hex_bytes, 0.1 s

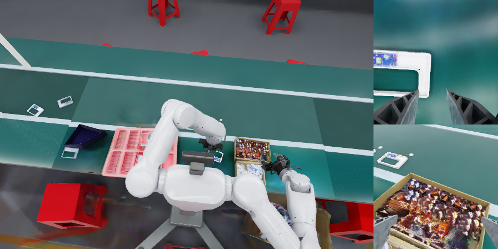R 479 1087 359, -21 59 78, 96 -1 27, 82. L 163 1190 442, -1 100 0, -95 -1 30, 27. Camera 1266, 2 89 46, 100 -2 0

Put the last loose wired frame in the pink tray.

8008008008008008000288067F080880D80F804AB0
